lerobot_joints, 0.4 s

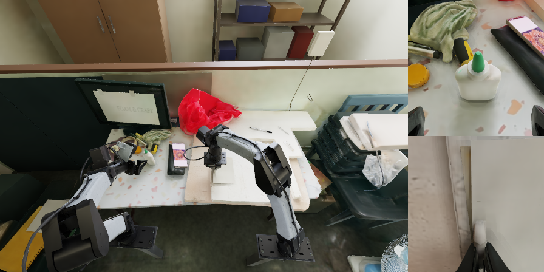R joints 43 126 105 -71 0 40, 307 -26 73, -2 -2 -100, 5 -100 2, 8. L joints 25 65 29 -10 36 31, 301 343 124, 76 -29 -59, -35 -94 1, 85. Camera -122 6 814, 65 3 -76, 6 -100 1
{"right_j1.pos": 42.8, "right_j2.pos": 125.8, "right_j3.pos": 105.0, "right_j4.pos": -70.7, "right_j5.pos": 0.2, "right_j6.pos": 40.4, "right_grip.pos": 8, "left_j1.pos": 24.9, "left_j2.pos": 64.9, "left_j3.pos": 28.7, "left_j4.pos": -10.3, "left_j5.pos": 35.6, "left_j6.pos": 31.1, "left_grip.pos": 87}

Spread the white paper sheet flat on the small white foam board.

{"right_j1.pos": 39.2, "right_j2.pos": 121.1, "right_j3.pos": 109.6, "right_j4.pos": -78.9, "right_j5.pos": -0.2, "right_j6.pos": 36.4, "right_grip.pos": 3, "left_j1.pos": 24.9, "left_j2.pos": 64.9, "left_j3.pos": 28.7, "left_j4.pos": -10.3, "left_j5.pos": 35.6, "left_j6.pos": 31.1, "left_grip.pos": 88}
